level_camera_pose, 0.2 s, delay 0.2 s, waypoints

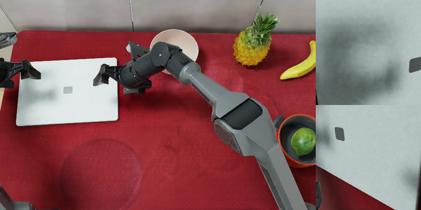R -132 882 405, -69 72 -2, 72 69 6, 99. L -392 890 430, 43 88 18, 89 -44 4, 100. Camera 961, 0 93 37, 100 0 0
R467720351431572498572569506099 L402722358543588518589456504100

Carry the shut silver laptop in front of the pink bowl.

R466720352430571498571570505100 L402722358543589518590456504100
